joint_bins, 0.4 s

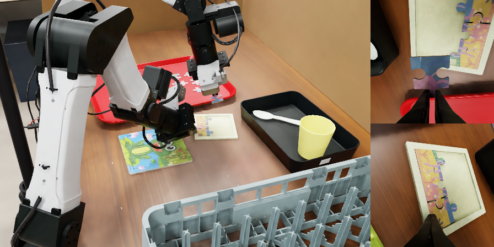R joints 52 117 52 24 22 -29, 334 85 18, 71 32 -63, 70 -45 56, 0. L joints -13 112 83 -47 -2 89, 410 150 83, 25 -5 -97, -95 21 -25, 7. Camera 101 -631 570, 23 78 -58, 96 -28 0

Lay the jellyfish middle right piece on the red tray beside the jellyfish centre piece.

128 128 127 130 128 128 0 153 125 125 123 131 144 7
